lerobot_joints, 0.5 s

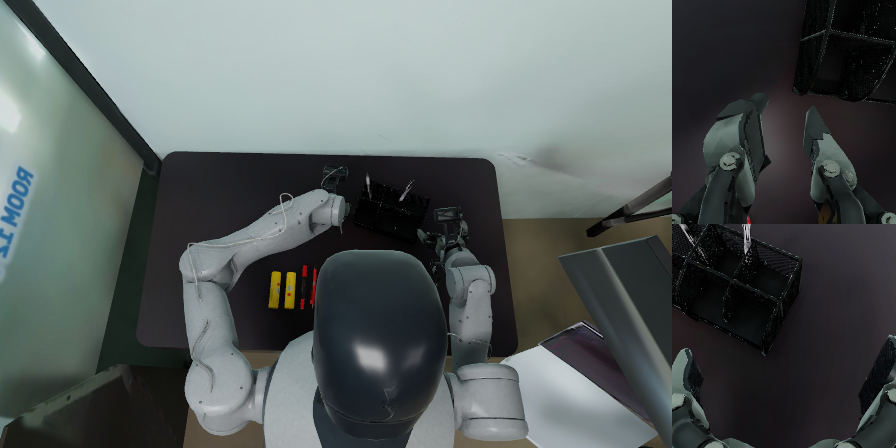R joints -90 -79 94 -126 -76 -4 64, 453 -247 196, 80 13 -59, 15 -99 -1, 121. L joints 14 -68 -7 -80 1 45 -44, 532 34 146, 42 -20 -89, -16 -98 15, 25. Camera 29 35 1310, 36 2 -93, 3 -100 -1
{"right_j1.pos": -89.6, "right_j2.pos": -79.3, "right_j3.pos": 93.8, "right_j4.pos": -126.2, "right_j5.pos": -75.7, "right_j6.pos": -4.1, "right_j7.pos": 63.8, "right_grip.pos": 100, "left_j1.pos": 14.3, "left_j2.pos": -67.7, "left_j3.pos": -7.2, "left_j4.pos": -80.1, "left_j5.pos": 0.5, "left_j6.pos": 44.8, "left_j7.pos": -44.4, "left_grip.pos": 20}

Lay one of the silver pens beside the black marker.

{"right_j1.pos": -89.6, "right_j2.pos": -79.3, "right_j3.pos": 93.8, "right_j4.pos": -126.2, "right_j5.pos": -75.7, "right_j6.pos": -4.1, "right_j7.pos": 63.8, "right_grip.pos": 100, "left_j1.pos": 17.5, "left_j2.pos": -81.5, "left_j3.pos": -12.8, "left_j4.pos": -60.2, "left_j5.pos": 8.8, "left_j6.pos": 33.3, "left_j7.pos": -32.6, "left_grip.pos": 22}
